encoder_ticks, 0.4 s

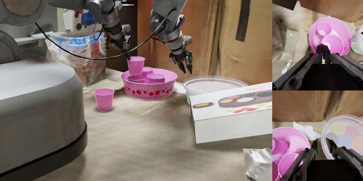R joints -14 63 -56 68 91 -16 40, 614 -137 114, 58 -1 -82, 8 -99 7, 29. L joints 35 -60 36 -94 -95 6 -67, 482 85 157, 51 3 -86, 27 -95 13, 2. Camera -413 -821 451, 68 66 -33, 69 -72 0
1886,2766,1405,2817,3083,1863,2509,29,2443,1363,2454,975,966,2120,1283,2

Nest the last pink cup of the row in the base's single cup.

1886,2767,1404,2816,3082,1863,2507,30,2451,1350,2463,1022,981,2108,1324,0
